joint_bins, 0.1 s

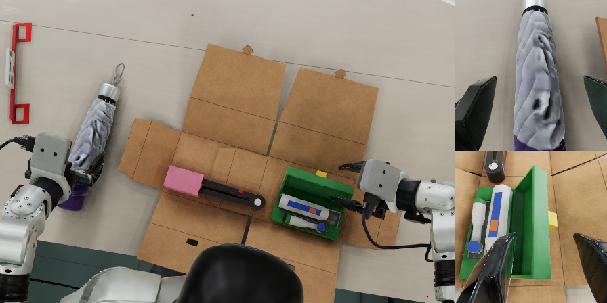R joints -44 -62 35 7 33 5 71, 266 -108 67, -1 78 -62, 100 2 2, 50. L joints 44 48 54 -36 -63 49 -11, 179 324 65, 77 3 -64, 4 -100 0, 74. Camera 77 26 922, 21 7 -98, 33 -95 0

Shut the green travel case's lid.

128 128 128 128 128 128 128 156 129 128 128 128 128 128 128 232
